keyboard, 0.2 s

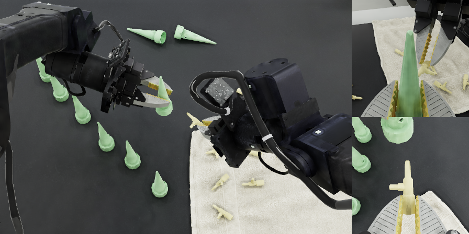R 42 580 298, -58 70 42, 62 4 79, 8. L -31 551 343, 94 25 -25, -25 -1 -97, 17. Camera 716, -1 88 48, 100 2 0

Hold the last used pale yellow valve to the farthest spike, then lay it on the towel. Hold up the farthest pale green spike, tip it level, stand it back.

R> a1 r4 w4 k1 q6 l4 x8 L> x17
